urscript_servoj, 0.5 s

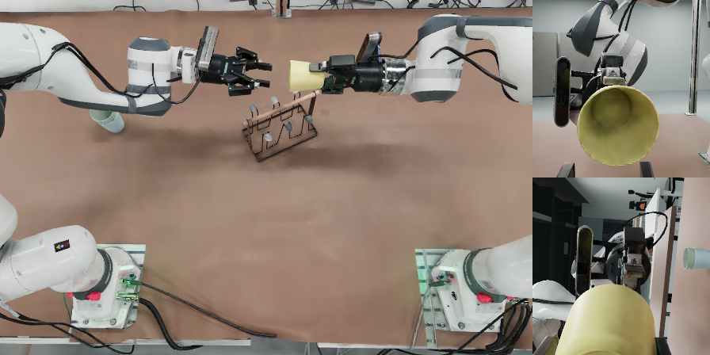R joints 7 12 18 -130 109 108 -61, 463 -65 326, 1 100 2, 8 2 -100, 65. L joints 21 29 -50 -117 -88 120 139, 479 45 307, -13 -99 -4, -99 13 4, 45. Camera -45 25 1040, 32 3 -95, 0 -100 -3
servoj([0.1151, 0.2057, 0.3192, -2.2650, 1.9010, 1.8794, -1.0563]) # right
rq_move(60) # right
servoj([0.3693, 0.5036, -0.8683, -2.0499, -1.5330, 2.0942, 2.4179]) # left
rq_move(120) # left

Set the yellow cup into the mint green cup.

servoj([0.1397, 0.2137, 0.3357, -2.2566, 1.9128, 1.9164, -1.0509]) # right
rq_move(179) # right
servoj([0.3494, 0.5271, -0.8844, -2.0131, -1.5949, 2.1168, 2.4648]) # left
rq_move(119) # left
